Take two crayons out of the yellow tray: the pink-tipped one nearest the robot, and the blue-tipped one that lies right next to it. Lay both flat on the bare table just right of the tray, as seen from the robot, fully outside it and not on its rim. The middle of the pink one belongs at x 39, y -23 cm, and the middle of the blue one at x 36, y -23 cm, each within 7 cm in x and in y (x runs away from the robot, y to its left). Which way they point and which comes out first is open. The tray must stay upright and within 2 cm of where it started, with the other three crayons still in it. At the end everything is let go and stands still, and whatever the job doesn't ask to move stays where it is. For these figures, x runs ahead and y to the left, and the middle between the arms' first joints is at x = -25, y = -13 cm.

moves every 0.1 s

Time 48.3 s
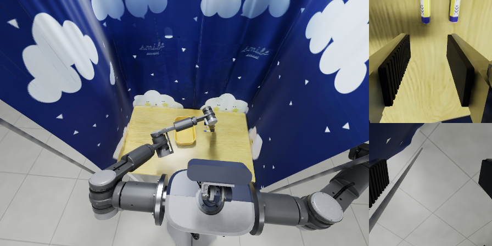C558 R645692342497600498581504559074e689668314 L553772408527595518508479598037e459703354

L501450503500500499528
L502470503501500499519e501489504
L501491502501500500505
hold
hold
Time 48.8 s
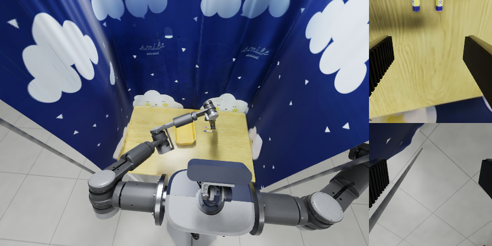C558 R645692342497600498581504559074e689668314 L553762409528594519508479597059e459698356

hold
hold
hold
hold
hold
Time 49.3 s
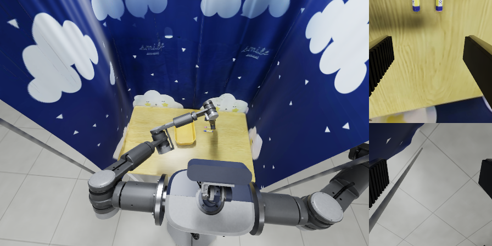C558 R645692342497600498581504559074e689668314 L553762409528594519508479597059e459698356

hold
hold
hold
hold
hold
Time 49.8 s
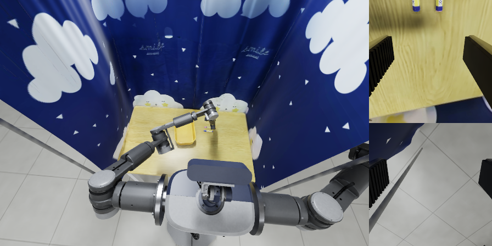C558 R645692342497600498581504559074e689668314 L553762409528594519508479597059e459698356

done
